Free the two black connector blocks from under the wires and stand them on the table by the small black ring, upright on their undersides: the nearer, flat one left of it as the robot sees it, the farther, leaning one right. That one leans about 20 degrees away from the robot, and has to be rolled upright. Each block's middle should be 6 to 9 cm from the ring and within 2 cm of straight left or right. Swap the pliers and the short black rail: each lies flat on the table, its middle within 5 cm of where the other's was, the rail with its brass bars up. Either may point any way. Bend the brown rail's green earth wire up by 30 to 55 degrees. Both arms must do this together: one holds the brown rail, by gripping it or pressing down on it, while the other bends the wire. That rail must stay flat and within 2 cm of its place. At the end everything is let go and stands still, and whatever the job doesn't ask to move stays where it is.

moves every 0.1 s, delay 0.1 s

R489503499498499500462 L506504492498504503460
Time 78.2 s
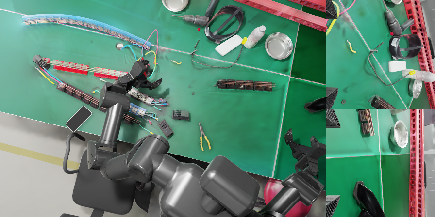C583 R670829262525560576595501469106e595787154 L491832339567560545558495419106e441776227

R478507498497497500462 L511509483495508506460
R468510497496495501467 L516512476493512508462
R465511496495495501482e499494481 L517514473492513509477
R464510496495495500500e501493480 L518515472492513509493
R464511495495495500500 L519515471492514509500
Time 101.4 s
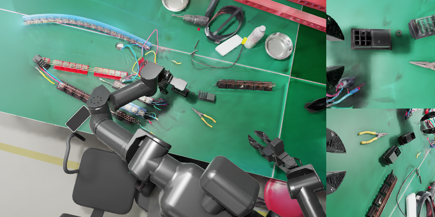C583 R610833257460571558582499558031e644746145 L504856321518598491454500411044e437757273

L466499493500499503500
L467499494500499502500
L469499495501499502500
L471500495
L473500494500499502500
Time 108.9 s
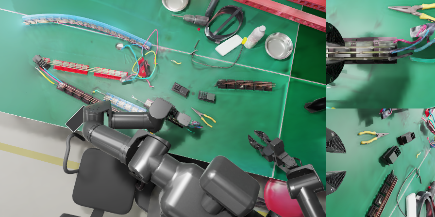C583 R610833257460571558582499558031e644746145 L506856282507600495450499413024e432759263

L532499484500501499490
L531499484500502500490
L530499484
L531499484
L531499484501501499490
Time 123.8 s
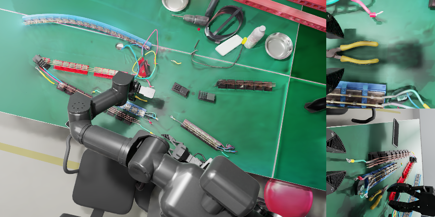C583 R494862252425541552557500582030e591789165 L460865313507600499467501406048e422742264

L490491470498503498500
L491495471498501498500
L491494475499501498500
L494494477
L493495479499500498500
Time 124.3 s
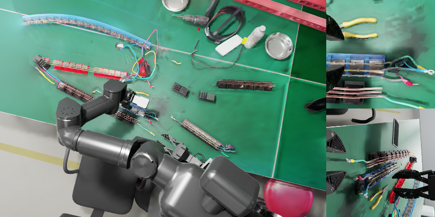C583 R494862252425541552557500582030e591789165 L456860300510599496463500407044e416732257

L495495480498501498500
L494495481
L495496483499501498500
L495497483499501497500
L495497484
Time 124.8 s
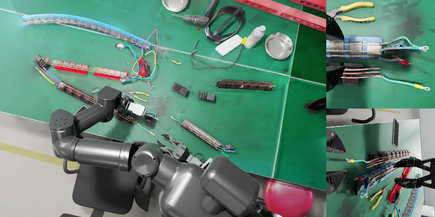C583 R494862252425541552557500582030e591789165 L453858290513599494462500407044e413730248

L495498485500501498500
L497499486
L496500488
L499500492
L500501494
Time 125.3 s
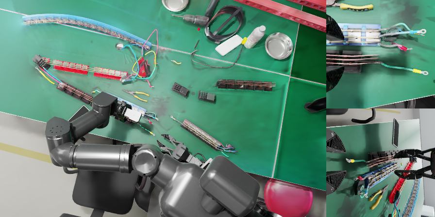C583 R494862252425541552557500582030e591789165 L450857284514599494461500408044e411728242

L500502494
L500503493499501499500
L500503494
L499503496
L500504495
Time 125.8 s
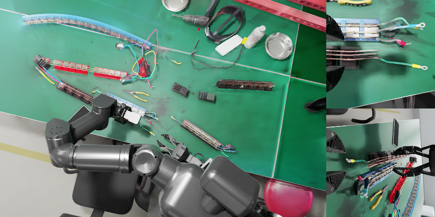C583 R494862252425541552557500582030e591789165 L450858281515599493461500408044e411728241

L500503496
L500502498
hold
hold
hold
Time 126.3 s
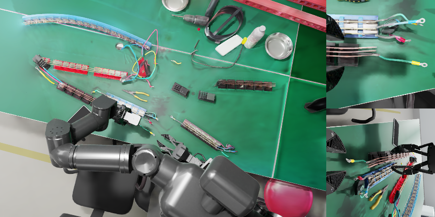C583 R494862252425541552557500582030e590789166 L450860280515599493461499408044e411728241

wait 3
R497502501500500500492 L500505501500500499500
R493504503500500500492 L499510501
R491505505500500500493 L499513500500500499500
R490506505 L500514500
R491506505 L501514499
R491506505 L502513499
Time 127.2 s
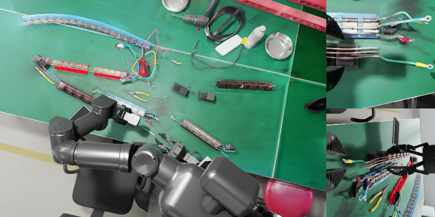C583 R491864254425541552557500582022e587790168 L450865280517598494460501408044e412731244

R495504503 L501508499
R496503502 L501506500
R496503503 L501507500
R495502504e500500510 L501507500
R496502503e500500510 L500505500
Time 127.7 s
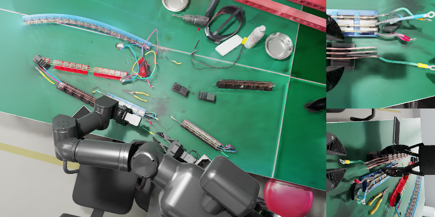C583 R488866256425541552557500582022e583790172 L451869280517598493460501408044e413734246

R496504502 L500503500
R495503502 L499502500
R497502502 L499502500500500500460
R498501502 L499502501500500500460
R499501501500500500484 L500501500500500500468
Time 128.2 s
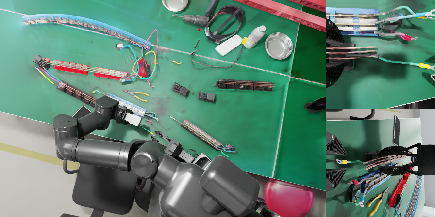C583 R486867257425541552557500582022e582790175 L451871280517598493460501408023e414735247

R499501501500500500484 L500500499500500500478
R499501500500500500490 L500500499500500500478
Re503500504 L500500499500500500478
Re504500504
hold
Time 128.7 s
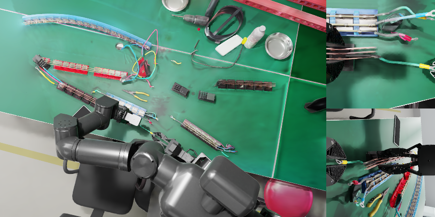C583 R485867257425541552557500582009e582790176 L451871280517598493460501408023e414735247

hold
R497491503
R495484504
R492478506
R490476508
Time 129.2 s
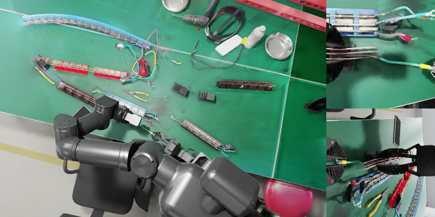C583 R485865258425542551556500583009e584790176 L451871280517598493460501408023e414735247

R488476509
R487478509
R488482509
R488484509
R490488507
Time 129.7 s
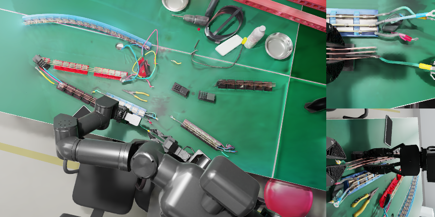C583 R480856261425541552556500583009e584790176 L451871280517598494460501409023e414735247

R491490506
R492492506e500500509
R492492506e500499509
R495495503
R498498501
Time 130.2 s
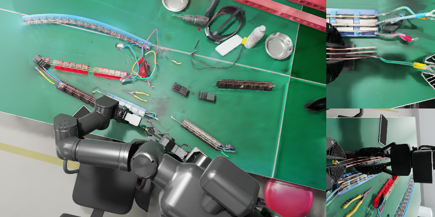C583 R476852264425541552557500582009e583790178 L451871280517598494460501409023e414735247

hold
hold
R500499500500500500519 L500500500500500500522
R500498500500500500519 L500499500500500500522
R504496498500500500515 L497486501500500500519
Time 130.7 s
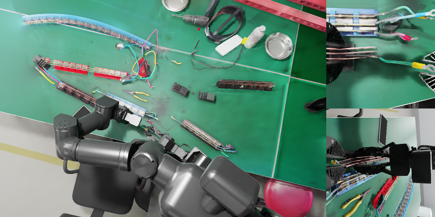C583 R476852264425541552557500582022e583790178 L451871279517598493460501409037e413734246

R508495495500500500506 L494474505500500500508
R509495494 L494471506
R507495494 L495475505
R506496495 L496479504
R504498497 L497487504
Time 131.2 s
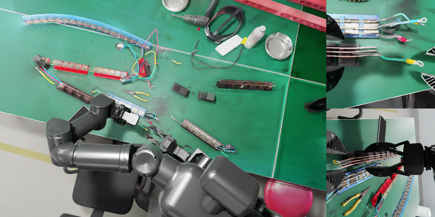C583 R479849262425540552556499583027e586790176 L449860280517598492460500408044e411728242

R506497496 L498495504
R508495495 L499499503
R507497496e511499499 L500499502
R505497497e509499501 L500499502
R505497496 L499499502
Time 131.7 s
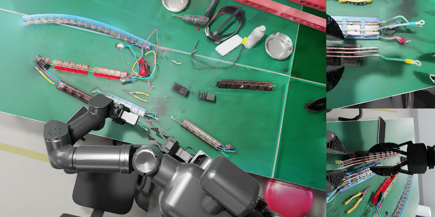C583 R481847261425540552557500582027e590790174 L449857280517598493460500408044e411727240

R505497495 L499500502
R503498497
R503498497
R505497496
R505498496
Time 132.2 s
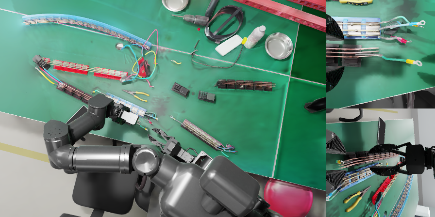C583 R483846259425540552556499583027e592789173 L448857281517598493460500408044e411726240

R503499498
hold
hold
hold
hold
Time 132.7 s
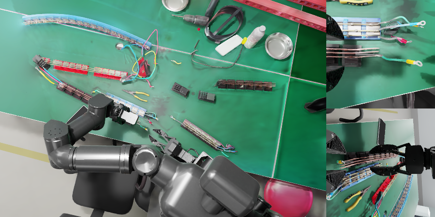C583 R484845259425540552556499583027e594789173 L448857281517598493460500408044e411727240

hold
hold
hold
hold
hold
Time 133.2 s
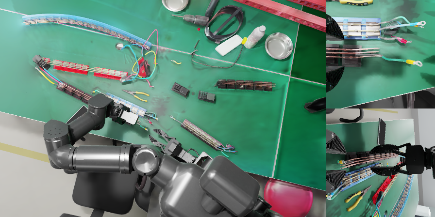C583 R484845259425541552557500582027e594789172 L448857281517598493460500408044e411727240

hold
hold
hold
hold
hold
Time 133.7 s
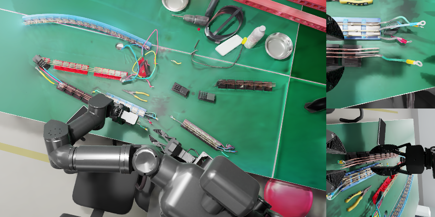C583 R484845259425541552557500582027e594789172 L448857281517598493460500408044e411727240

done
